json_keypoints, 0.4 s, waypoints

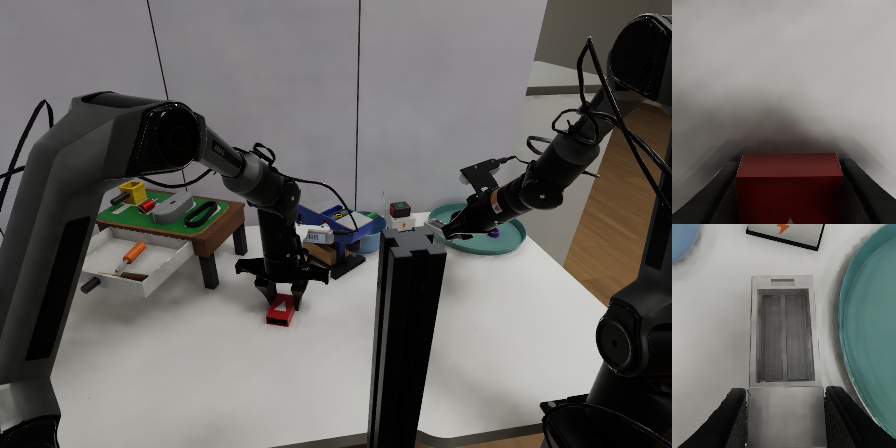R 408 -293 87, 65 22 -73, 35 -94 3, 32. L 342 58 14, 6 -2 -100, -36 -93 0, 39. Camera -224 70 498, 85 -16 -50, -18 -98 0
{"right": {"points": [330.4, -319.4, 174.1, 399.4, -269.0, 86.0, 417.5, -317.2, 87.7]}, "left": {"points": [334.6, 60.0, 133.4, 331.4, 30.1, 13.5, 352.6, 85.0, 13.7]}}

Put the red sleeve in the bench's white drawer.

{"right": {"points": [330.2, -319.3, 174.2, 404.7, -283.5, 86.5, 411.8, -302.5, 87.2]}, "left": {"points": [333.8, 60.4, 156.7, 337.1, 48.4, 36.9, 343.9, 67.2, 36.9]}}
